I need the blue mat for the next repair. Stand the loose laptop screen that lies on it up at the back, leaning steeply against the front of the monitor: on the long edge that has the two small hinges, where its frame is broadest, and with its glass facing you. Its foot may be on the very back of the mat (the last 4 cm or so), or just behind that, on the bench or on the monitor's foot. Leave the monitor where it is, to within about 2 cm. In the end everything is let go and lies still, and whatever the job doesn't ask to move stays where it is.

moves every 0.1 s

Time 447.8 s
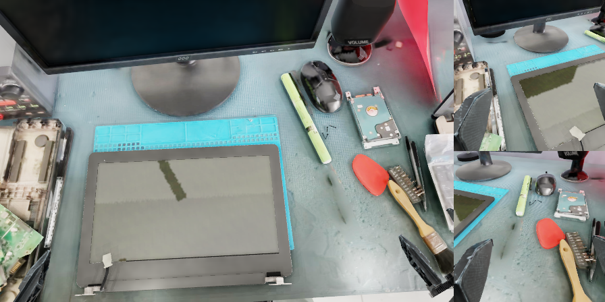C568 R575630273458526587590503543083e563638209 L437611267532527591595497468082e437630207

R495502501496497498460 L500504502498501502460
R491504502491494495460 L499508503496501504460
R482508505485487490460 L498516506492503509460
R475511506482483487460e534473498 L496521509489503513460
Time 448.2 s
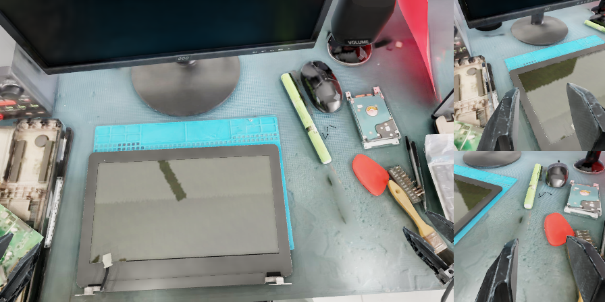C568 R571631275452539579586501552031e568635210 L437615268533535588594500465028e437629206

R468513507486478485462e532473501 L496525512488506518464e496483487
R462513507492473486477 L495526513489508520481e495481488
R462512509497471486500 L497525514491512519500
R464512509498471485500 L498523515493513517500
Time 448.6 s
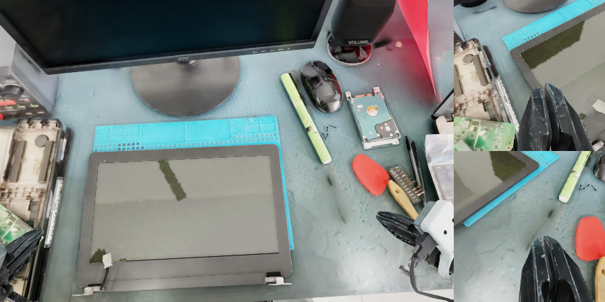C568 R559636278439556555564495577000e578627213 L436624272533553578588513454000e435624203

R467513508499472484500e520481523 L495524513494513517500
R469514508500473483500e519479526 L495525512495514516500
R469515508501473483500 L495526512496515515500
R469514508502473483500 L495527511497516515500
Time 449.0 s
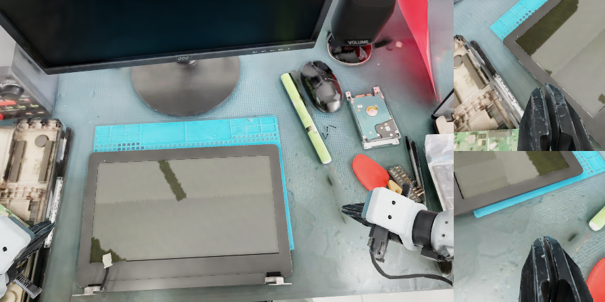C568 R547640281436569533532485594000e585621224 L435634276536564568575523438000e433621205

R471518508501474482500 L496529511498517513500e493493508
R472521507500475481500 L496530511498519512500e493493511
R476522507500478482500 L497527511499519509500
R480523504499481484500 L496526510500517507500
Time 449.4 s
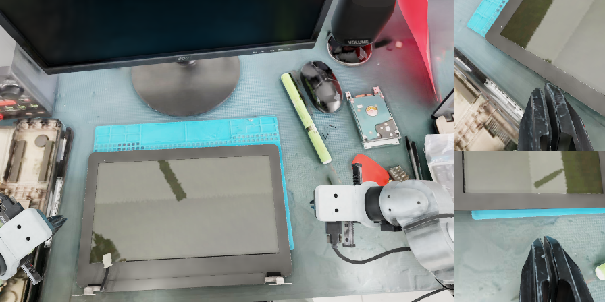C568 R536645284444582515497480598000e586616239 L435645280542570558557529423000e430620209

R486520503499486487500 L497521506500514505500
R490515504500490489500 L498516505500511504500
R495508503500495494500 L498507503500507503500
R500503504501499497500 L498500502501503503500e497495502
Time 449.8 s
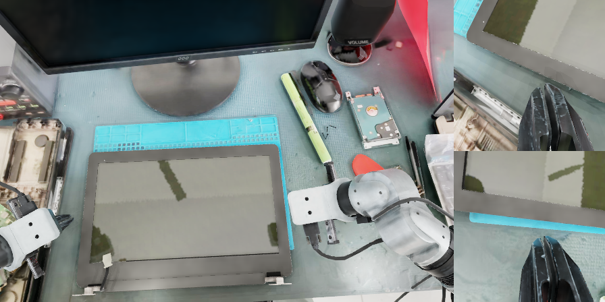C568 R532651284452587507483483597000e584615247 L434651281546573551547529417000e430621213

R502499505 L498496501502501502500e498494499
R501496506 L499494503503501501500
R501496506 L501492505504501500500
R501495506 L500493504
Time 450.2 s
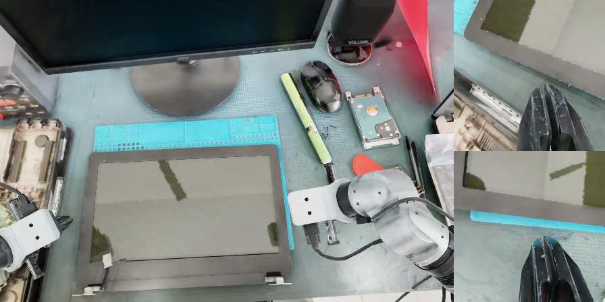C568 R532651284453588506483484597000e584616247 L434652281546573551546529416000e429620213

R500496506 L500494503
R500496504 L500495502
R500498502 L500497501
hold
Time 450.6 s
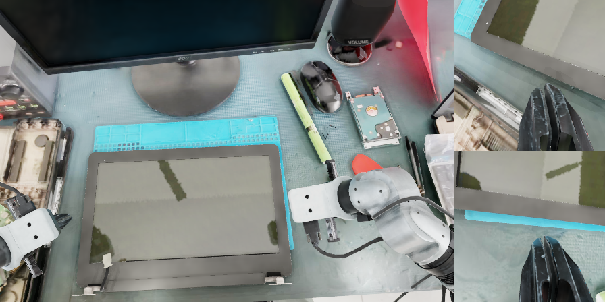C568 R533650285453588508484482597000e584616247 L434650281545572552546531417000e429620213

hold
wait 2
R498512500 L502513502
R496524499 L503525503499501500500
R496527498 L503528501
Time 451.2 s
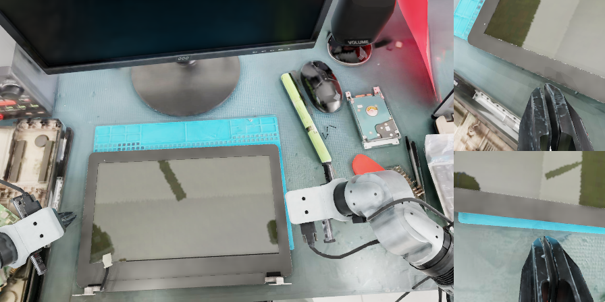C568 R532654285452587509484481597000e583617247 L435654282546571553546532417000e430621214

R497521498 L502524499
R496512499 L504514498
R494507499 L506508499
R488504495498498502500 L512505499499502499500
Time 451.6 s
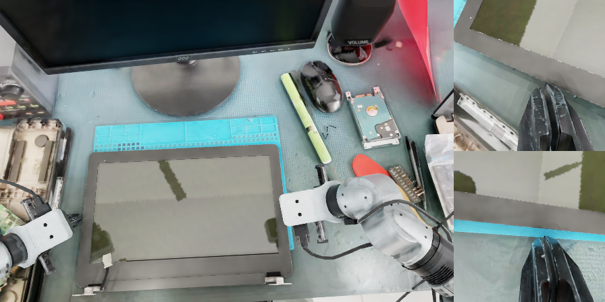C568 R530657286452587510483479596000e582619247 L436657283546572552545532417000e430623214

R484502491498496504500 L517504498499504497500
R481499488498494505500 L519501497500506496500
R477497487498492507500 L523499497500508495500
R479490487500491507500 L521491497502509496500
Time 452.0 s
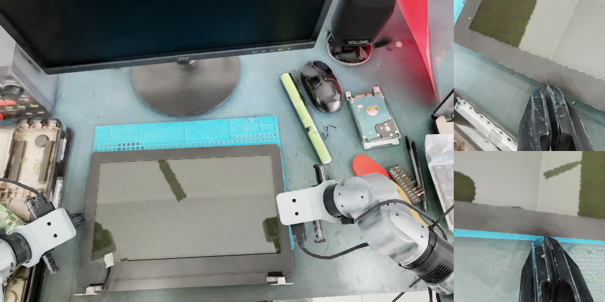C568 R529657286453588510484480597000e582620248 L437658283546572552546531417000e430623214

R480482488502490508500 L520483497504511497500
R481472490506488508500 L520472499509514500500
R481465494511487509500 L519464503514515502500
R482464499516486508500 L519462506519517505500
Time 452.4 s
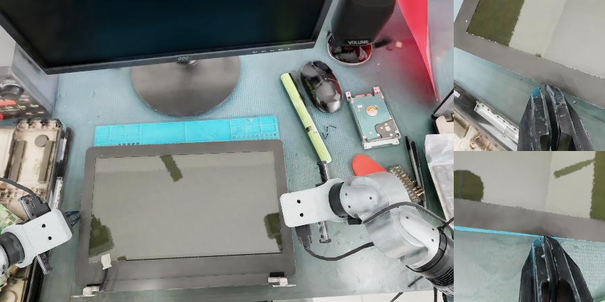C568 R530651286452586514481474595000e583618247 L438651283546570555540539417000e430622213

R481465502520485508500 L519465508521517507500
R482466507522487508500 L520466511523516509500
R482467511524488508500 L520469513524515511500
R481466516524490509500 L521469516525514511500
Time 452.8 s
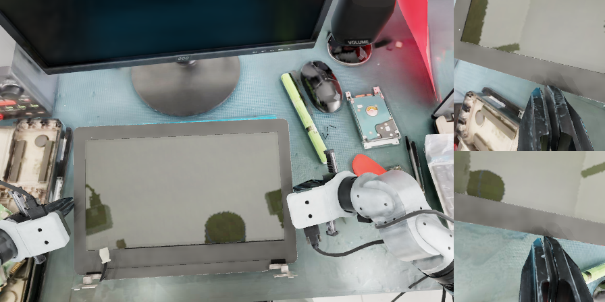C568 R530642291450581530477454586000e584616246 L438641288543561566528561426000e430622213

R481466519525491509500 L521469519525514511500
R480466523525493510500 L522469522526513511500
R479467526526494510500 L523469525526512511500
R477467529526493511500 L523472528525511510500
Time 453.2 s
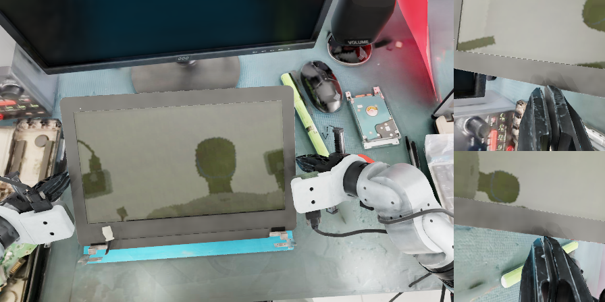C568 R531634302448569551481433571000e584616246 L439632297539547579516581444000e431625218

R475466531527492511500 L523473531526511509500
R473466534527492511500 L524476535526511509500
R471468534527491511500 L524478538525511509500
R469469535527491511500 L526479543525510508500
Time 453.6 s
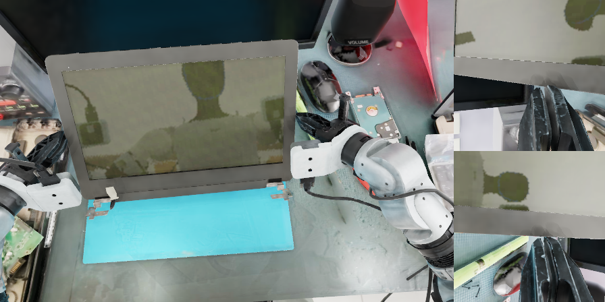C568 R530626319447547570490414550000e580619251 L439623311535526590508595469000e432627228

R467471536527491510500 L527483545524510507500
R466476530524490508500 L528489540521509506500
R465481522520489506500 L530495533517510506500
R466486505513488504500 L531500517510511505500
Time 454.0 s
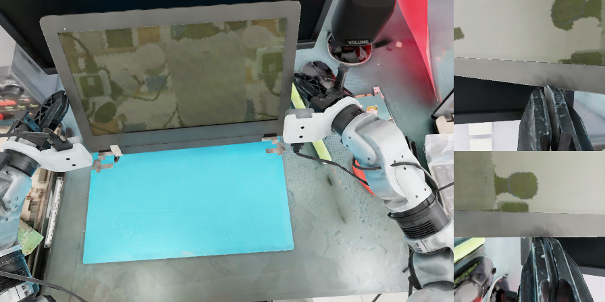C568 R530622334449528581496405531000e575621257 L438620326532509594504599489000e434628240

R466487493509486503500 L531500506506511504500
R467485486507486503500 L531495499505512503500
R466484485506486503500 L531492498505512502500
R466483485506486504500 L531492498505512501500
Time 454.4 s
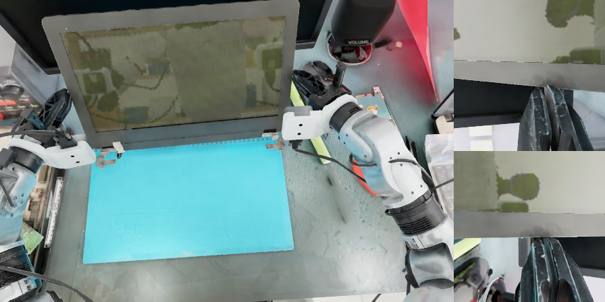C568 R530623335449527582495404529000e574622258 L438621327531509595502599490000e435628242

R466484485506486504500 L531491498505512501500
R466483485506486504500 L531491498505512501500
R466483485506486504500 L531491498505512501500
R465483492508486504500 L530490505508512502500
R464482499511486503500 L529490512510512502500
R464486505514485503500 L528494518513512502500
R463490507515485503500 L528499520513512502500
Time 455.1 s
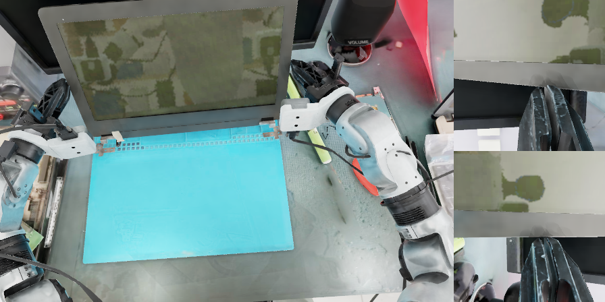C568 R529622341448520583495402520000e572621260 L437620332531501595501600499000e436626246

R464497502512486502500 L529506515510512502500
R465498497509486502500 L530508509508512502500
R466497491507486502500 L532507504505512501500
R467493489506487503500 L533503502504512501500
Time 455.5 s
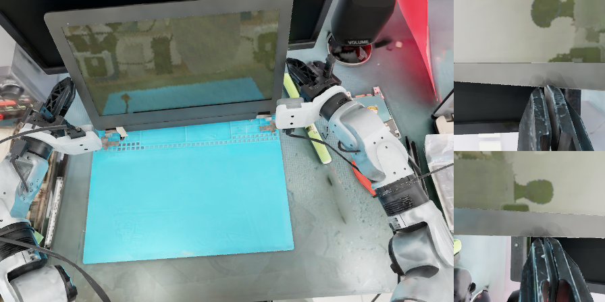C568 R528626344448517583492402515000e569622263 L437626335530498595498600503000e437624250

R467489487505487504500 L533496501504512500500
R467487486505487504500 L533493501504512500500
R467487486504487504500 L532493501503512499500
R467487486504488504500 L532492501503512499500
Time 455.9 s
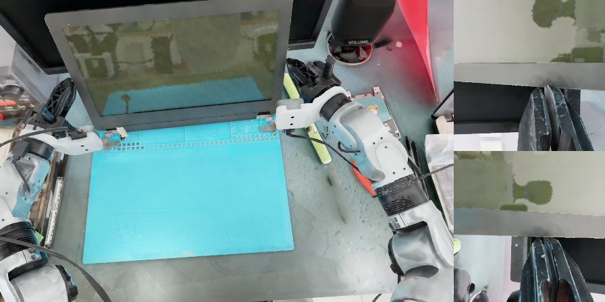C568 R528626344447516583492401514000e569622263 L437626335531496595498600504000e437624250

R467487486504488504500 L533492500503512499500
R467487486504488504500 L532492500503512500500
R467487486504487504500 L533492500503512500500
R466487486504487504500 L533493500503512500500
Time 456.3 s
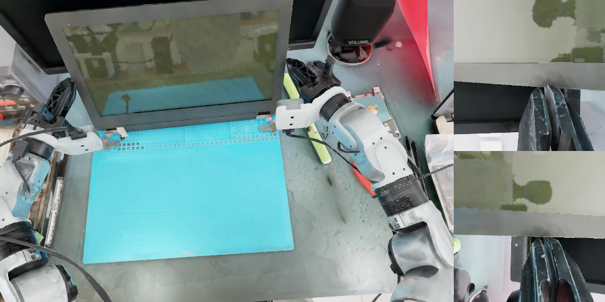C568 R528626344447516584492401514000e569622262 L437626335531496595498600504000e437624250

R477488490503491503500 L524492500503509500500
R488490494503494502500 L515492500502506500500
R497491497503497502500 L508492500502504501500
R503493500502500501500 L501491500502502501500
R511493502502504501500 L494491500503498500500
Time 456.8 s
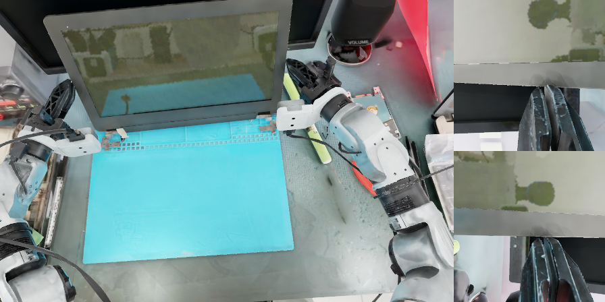C568 R528626344446515583493401513000e570622262 L437625334532497595497600505000e436624249

R520493503502508501500 L485492500503493500500
R521493491502507501540 L485493490502494501540
R516493479501503501540 L491492479502498500540
R509489458502499501540 L499487460502501500540
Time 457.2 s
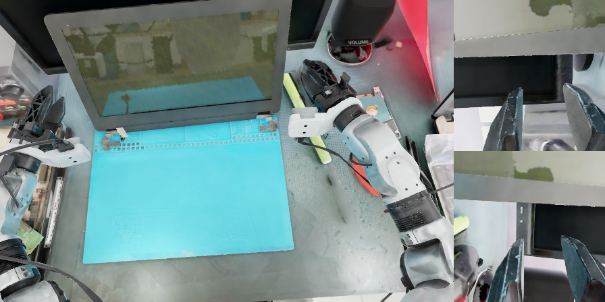C568 R536627339453516587493401514036e574624255 L430627328525499597497600502037e435626242

R506487444502498502540 L503485446503502500540
R501483446503498502540 L505478451505502500538
R499480457504498502525 L506475463507502500523
R497483477504499502509 L504479482506501500507
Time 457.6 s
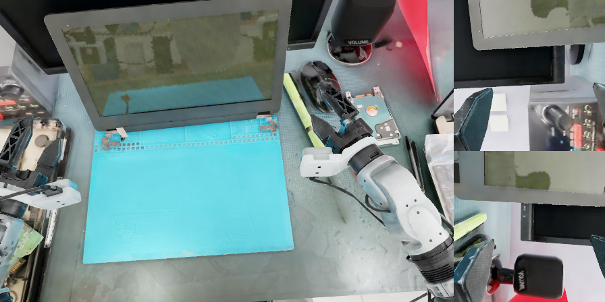C568 R538624322453515587493401513081e581624242 L430625312526497597496600504081e433630226

R498490490 L503487493504501499500
R498494498 L503493500
R499498499 L503497501
R499498499 L503498501
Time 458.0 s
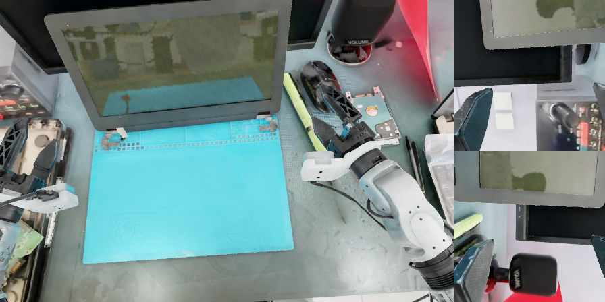C568 R538623321452513587494401512081e582624241 L430622311526495596496600506081e433630225

L503499501
L502499501
hold
hold
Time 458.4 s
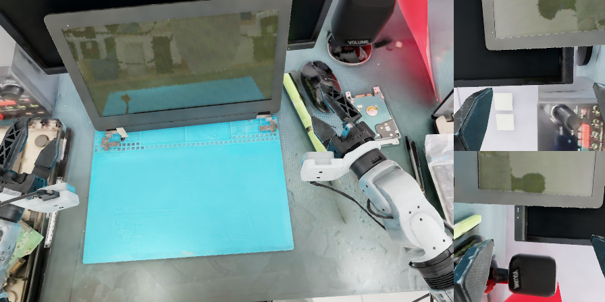C568 R538622321452513587494401511081e582624241 L430622311526494596497600507081e433630225

hold
hold
hold
hold
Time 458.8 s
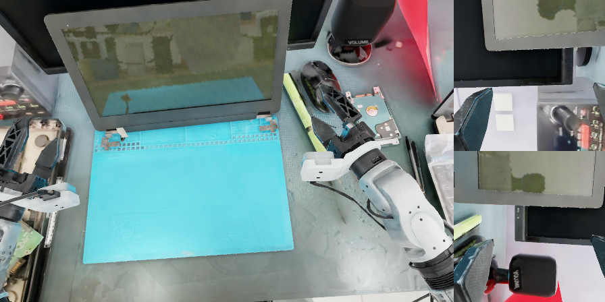C568 R538622321452513587494401511081e582624240 L431622311526494596497600507081e433630225

hold
hold
hold
hold
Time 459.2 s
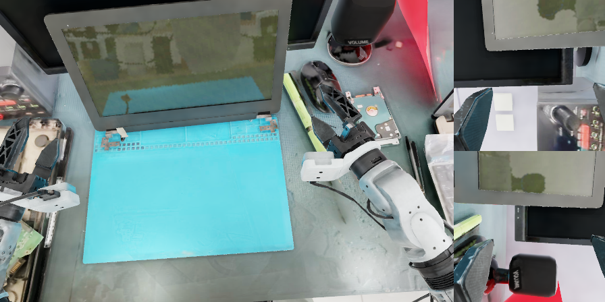C568 R538622321452513587494401511081e582624240 L431622311526494596497600507081e433630225

hold
hold
hold
hold
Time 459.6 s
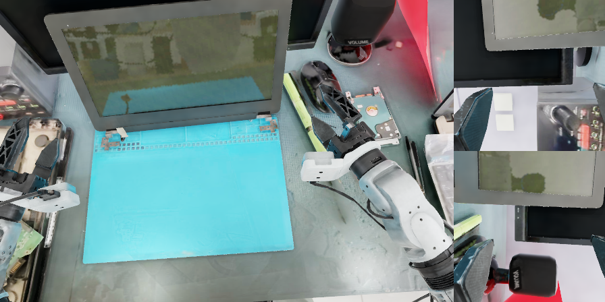C568 R538622321452513587494401511081e582624240 L431622311526494596497600507081e433630225

done
